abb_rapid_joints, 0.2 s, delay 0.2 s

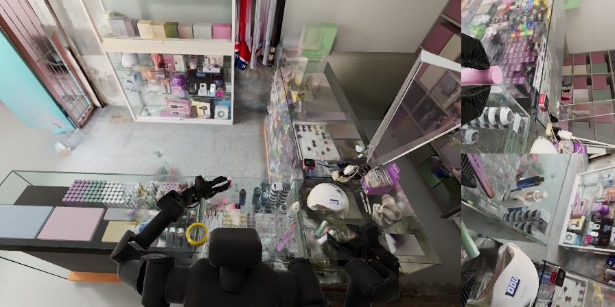R joints 23 -23 -71 -153 5 74 95, 267 -444 177, 76 29 -59, 37 -93 3, 95. L joints -25 46 -33 -111 43 20 -18, 542 38 95, 56 -80 -21, -82 -57 -4, 20. Camera -108 -3 1114, 64 3 -77, 4 -100 0
T_ROB_R: MoveAbsJ [23.3,-23.4,-71.2,-152.7,4.8,74.0,95.0], vmax, fine, tool0;
T_ROB_R: g_MoveTo 94.6;
T_ROB_L: MoveAbsJ [-24.9,45.9,-32.7,-110.7,43.2,20.0,-18.3], vmax, fine, tool0;
T_ROB_L: g_MoveTo 20.2;

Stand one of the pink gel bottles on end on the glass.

T_ROB_L: MoveAbsJ [-24.6,45.8,-33.0,-110.3,42.8,19.5,-18.4], vmax, fine, tool0;
T_ROB_L: g_MoveTo 0.0;
